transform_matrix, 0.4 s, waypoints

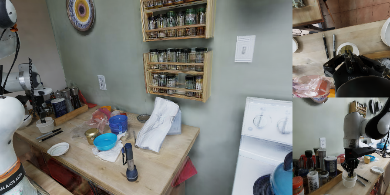R 314 414 69, -3 0 -100, 19 98 0, 13. Camera -68 -632 508, 77 54 -35, 55 -83 -8
matrix: -0.981 0.192 -0.028 0.314 0.192 0.981 0.004 0.414 0.028 -0.002 -1.000 0.069; gripper: 0.013

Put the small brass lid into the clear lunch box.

matrix: -0.978 0.210 0.000 0.322 0.210 0.978 0.003 0.416 0.001 0.003 -1.000 0.046; gripper: 0.000
